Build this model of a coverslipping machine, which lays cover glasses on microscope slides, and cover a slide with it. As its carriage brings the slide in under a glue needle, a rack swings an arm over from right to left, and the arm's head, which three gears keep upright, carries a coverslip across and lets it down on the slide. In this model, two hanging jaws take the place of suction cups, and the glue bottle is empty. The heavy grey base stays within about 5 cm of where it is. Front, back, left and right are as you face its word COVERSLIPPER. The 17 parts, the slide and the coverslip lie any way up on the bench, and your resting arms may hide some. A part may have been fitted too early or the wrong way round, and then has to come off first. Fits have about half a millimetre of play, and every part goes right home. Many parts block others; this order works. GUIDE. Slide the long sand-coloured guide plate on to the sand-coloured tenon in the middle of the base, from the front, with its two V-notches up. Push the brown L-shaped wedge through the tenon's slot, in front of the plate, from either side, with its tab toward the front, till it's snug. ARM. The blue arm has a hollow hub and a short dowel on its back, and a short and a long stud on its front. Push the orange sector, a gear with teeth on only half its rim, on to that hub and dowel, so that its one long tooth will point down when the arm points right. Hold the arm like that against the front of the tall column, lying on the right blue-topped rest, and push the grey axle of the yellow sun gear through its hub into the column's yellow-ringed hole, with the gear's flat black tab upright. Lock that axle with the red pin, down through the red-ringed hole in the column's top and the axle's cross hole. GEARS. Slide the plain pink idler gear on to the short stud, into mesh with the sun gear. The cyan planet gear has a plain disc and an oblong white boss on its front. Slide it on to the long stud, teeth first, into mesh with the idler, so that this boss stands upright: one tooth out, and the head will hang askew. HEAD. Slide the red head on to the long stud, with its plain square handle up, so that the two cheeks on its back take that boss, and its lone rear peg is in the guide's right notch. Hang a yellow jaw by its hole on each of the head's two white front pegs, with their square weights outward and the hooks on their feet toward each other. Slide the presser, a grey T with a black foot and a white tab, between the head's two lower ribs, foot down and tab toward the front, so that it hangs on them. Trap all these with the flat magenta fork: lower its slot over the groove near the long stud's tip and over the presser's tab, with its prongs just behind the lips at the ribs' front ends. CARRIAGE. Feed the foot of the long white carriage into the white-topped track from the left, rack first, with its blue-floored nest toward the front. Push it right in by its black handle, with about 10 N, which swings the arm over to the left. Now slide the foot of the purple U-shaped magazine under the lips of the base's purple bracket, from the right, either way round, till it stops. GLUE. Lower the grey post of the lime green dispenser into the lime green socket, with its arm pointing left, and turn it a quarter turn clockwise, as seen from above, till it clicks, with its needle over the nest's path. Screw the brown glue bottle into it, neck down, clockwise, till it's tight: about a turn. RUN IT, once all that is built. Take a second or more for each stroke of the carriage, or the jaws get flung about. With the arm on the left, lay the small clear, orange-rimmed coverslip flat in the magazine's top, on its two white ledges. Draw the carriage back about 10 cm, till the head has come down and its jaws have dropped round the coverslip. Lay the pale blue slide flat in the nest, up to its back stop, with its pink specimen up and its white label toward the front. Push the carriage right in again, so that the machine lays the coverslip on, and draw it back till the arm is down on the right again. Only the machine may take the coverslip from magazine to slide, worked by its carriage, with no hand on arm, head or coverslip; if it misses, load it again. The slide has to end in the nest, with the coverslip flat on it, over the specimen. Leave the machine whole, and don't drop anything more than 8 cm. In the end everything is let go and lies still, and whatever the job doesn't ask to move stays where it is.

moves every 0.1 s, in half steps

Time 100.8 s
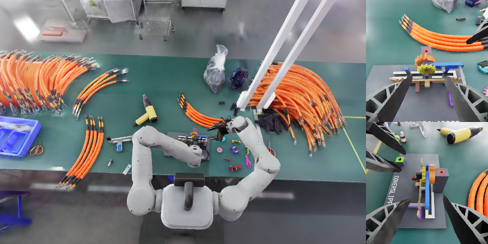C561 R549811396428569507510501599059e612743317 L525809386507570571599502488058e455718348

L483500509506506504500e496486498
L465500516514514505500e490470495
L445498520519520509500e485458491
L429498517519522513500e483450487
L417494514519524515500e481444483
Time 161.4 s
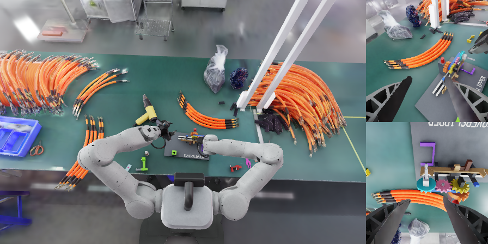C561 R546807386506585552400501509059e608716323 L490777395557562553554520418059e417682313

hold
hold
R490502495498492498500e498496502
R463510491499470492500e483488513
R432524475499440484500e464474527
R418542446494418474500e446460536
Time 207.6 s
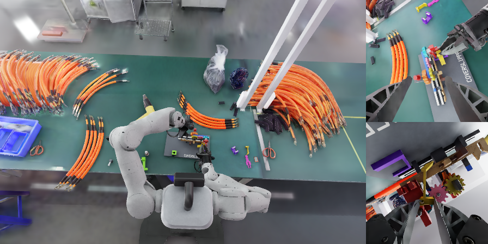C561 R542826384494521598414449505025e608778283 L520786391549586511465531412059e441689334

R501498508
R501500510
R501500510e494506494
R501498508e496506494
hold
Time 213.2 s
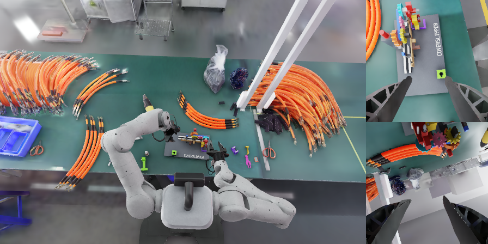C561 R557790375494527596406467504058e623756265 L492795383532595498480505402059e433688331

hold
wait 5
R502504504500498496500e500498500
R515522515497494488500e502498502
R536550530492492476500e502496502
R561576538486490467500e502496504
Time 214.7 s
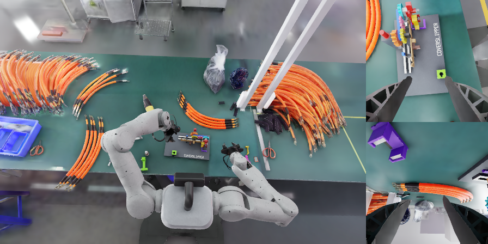C561 R591825385497563578400504492058e624753267 L492795383532595498480505402059e433688331

R671574486457508489500e504490506
R662558471460514495500e502492506
R640538464464516502500e502492506
R612522464472516506500e502494504
R582510470480514505500e502494502
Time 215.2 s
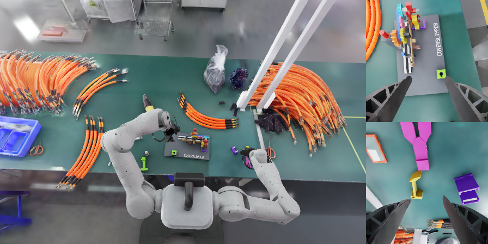C561 R625838376502585553400502501058e625751268 L492795383532595498480505402059e433688331

R549504481488510505500e502496502
R522500494e500498502
R508500501
hold
hold
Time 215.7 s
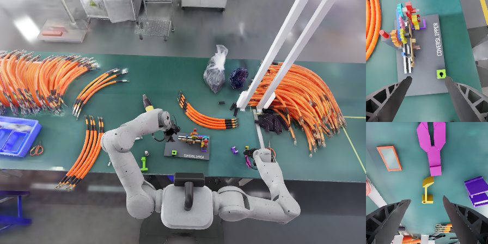C561 R629838375503587550400501504058e625751269 L492795383532595498480505402059e433688331

hold
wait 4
R500510506500500500466
R501520512500500500466
R499526514500500502479
R499520512
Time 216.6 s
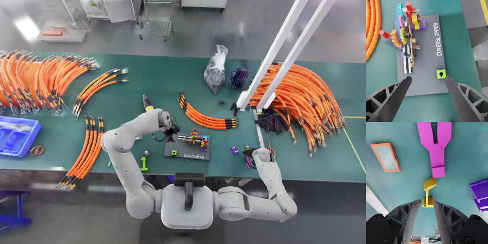C561 R630842377503587550400501504025e624755270 L492795383532595498480505402059e433688331

R501520512500500500492
R501522514500500500492
R499518510
R499512508
R499512508
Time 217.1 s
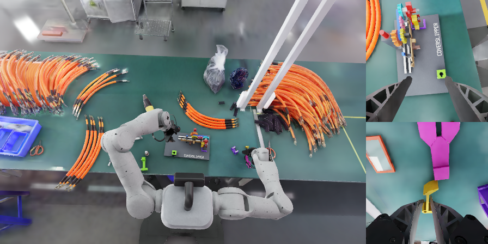C561 R630846379503587550400501504017e622759273 L492795383532595498480505402059e433688331

R498512506
R500510504e501498508
R500504504e502494506
hold
R502500500500500500484
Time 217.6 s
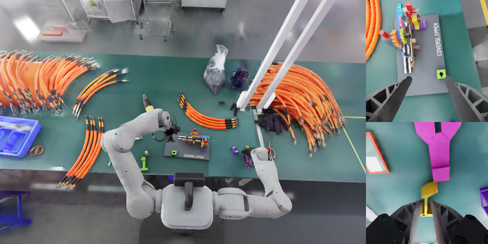C561 R629848380502587550400500503011e622760274 L492795383532595498480505402059e433688331

R502500500500500500484
hold
hold
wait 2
R502496500
R500492500
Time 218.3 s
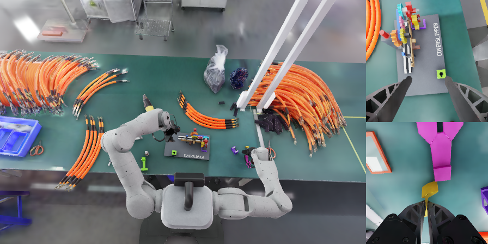C561 R630847380502587550400500504003e622758274 L492795383532595498480505402059e433688331

R500456500
R498422498
R500406502
R498410500
R498410500e522402500
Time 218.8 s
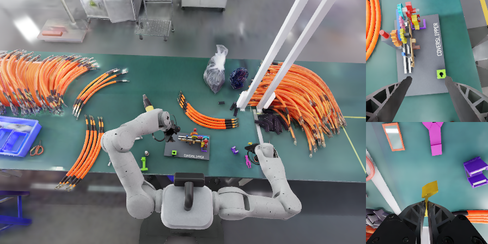C561 R630827380502587550400499504003e626746273 L492795383532595498480505402059e433688331

R498410500e520330529
R500450498
R499496492496496494498
R495512490
R496502498
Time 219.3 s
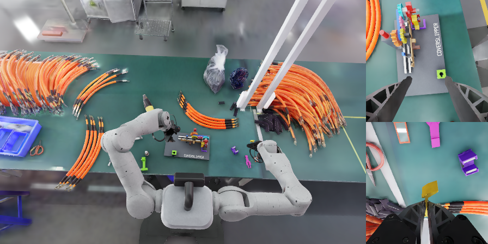C561 R630819380502587550400501504003e629726276 L492795383532595498480505402059e433688331

hold
hold
hold
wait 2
R494502502502500502498e500500498
R474506508507498512498e500512494
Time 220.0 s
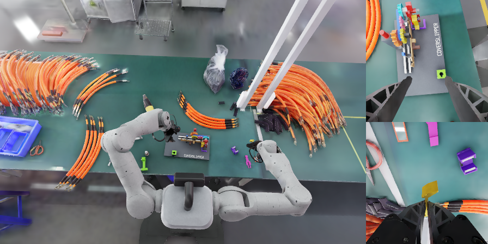C561 R628819381500586551400499503004e629728276 L492795383532595498480505402059e433688331

R445514514514492523498e501530488
R413514524520486533498e499548486
R380508532527480540498e497562490
R340492541531470548498e492570503
R308476537534460550498e487576517
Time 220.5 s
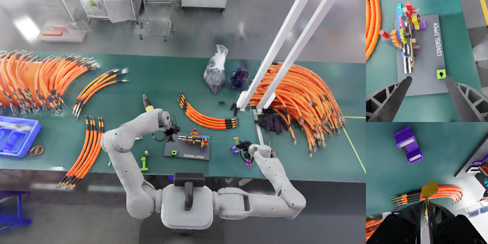C561 R596819388460566564409466479004e627741275 L492795383532595498480505402059e433688331

R280452531538452550498e482578533
R260430513540442549498e475574548
R258416487541434545498e472564564
R273410460541430539498e469550572
R299414436538430529498e467536574
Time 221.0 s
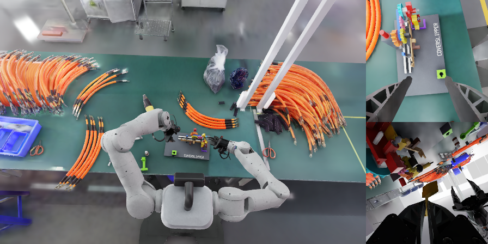C561 R536799384410518539457455422004e621757289 L492795383532595498480505402059e433688331

R336424421534436522498e469522572
R376442420527444516498e472510562
R413462432521456511498e477504550
R453480461512474505498e486502531
R485494487506490502498e495500512
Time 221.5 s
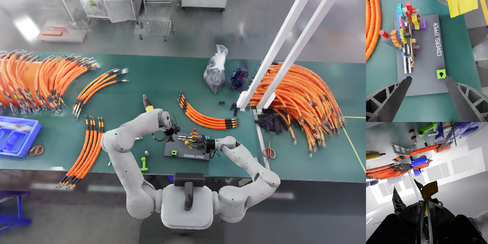C561 R511788368400503504495469405004e615760301 L492795383532595498480505402059e433688331

hold
hold
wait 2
L504498500502504500500e498500498
L512490499508516495500e492500495
L522478496515532491500e481500489
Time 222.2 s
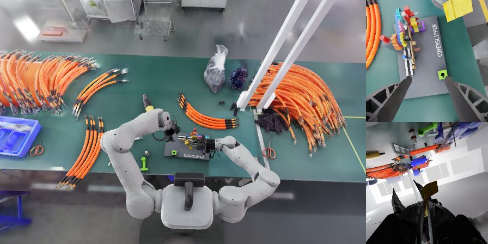C561 R511788368400503503496469405004e615760302 L494794383534594499471510405059e432688330

L530468492523544486500e471500484
L539456485529554482500e465502480
L540450475531562482500e458504479
L538444467531566484500e458506477
L529444462531566486500e458506475
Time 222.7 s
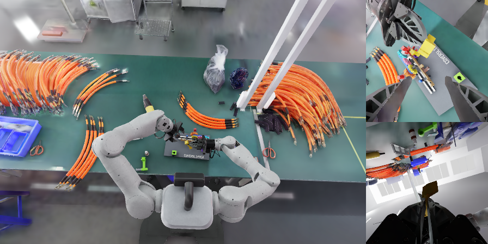C561 R511788368400503503496469405004e615760302 L503783377547588501430538440059e423689325

L521448458531564488500e460506475
L513456459530558492500e464508476
L505464464524548496500e471508480
L500472472518536499500e477506484
L499484484510522499500e485504489
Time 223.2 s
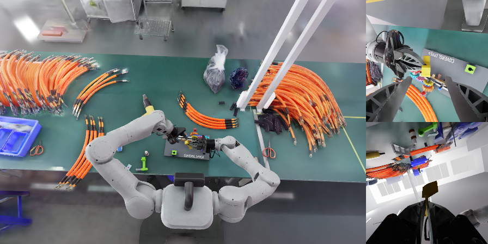C561 R511788368400503503496469405004e615760302 L504773368551586498415550485059e415691320

L499494492504508498500e494502496
hold
hold
hold
hold
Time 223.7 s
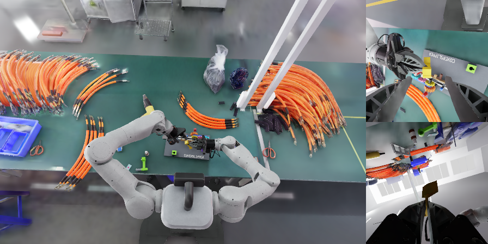C561 R511788368400503503496469405004e615760302 L504773368551586498415551487059e415691320

L510516497502500502479
L518528499504498502479
L518530493500498502489
L514524493500500500491
L512520497500502500491
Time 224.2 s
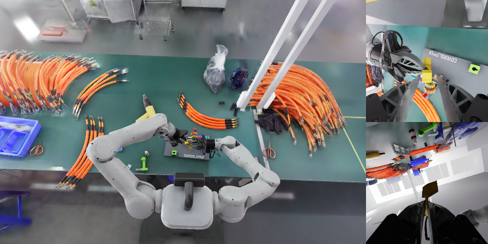C561 R511788368400503503496469405004e615760302 L508778368551586500415550487033e416692322

L510518497498500500495
L508514499
L506512500
L506512500
L506510500
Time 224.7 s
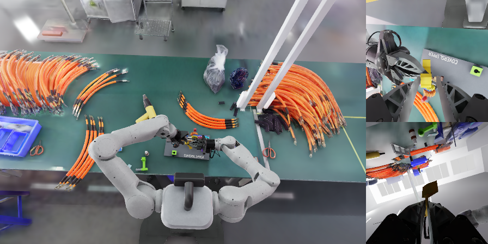C561 R511788368400503503496469405004e615760302 L509781367551586500415550487030e418693324

L506510500
L506508500
L504506500
hold
L502502502500500500470
